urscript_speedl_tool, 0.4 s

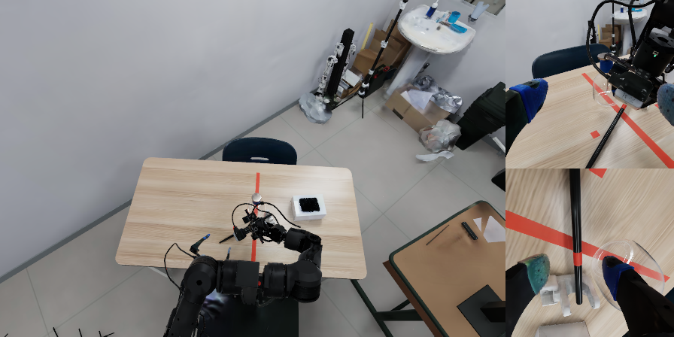R 10 1232 393, -16 94 30, -47 -34 81, 44. L -120 1084 279, 51 -10 86, 86 12 -50, 95. Camera 1318, 1 87 50, 100 -2 0

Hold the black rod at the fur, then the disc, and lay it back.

speedl(in_tool([-0.012, -0.007, 0.058, 0.01, 0.01, 0.00]), a=5) # right
rq_move(176) # right
speedl(in_tool([0.000, 0.000, 0.000, 0.00, 0.00, 0.00]), a=5) # left
rq_move(0) # left
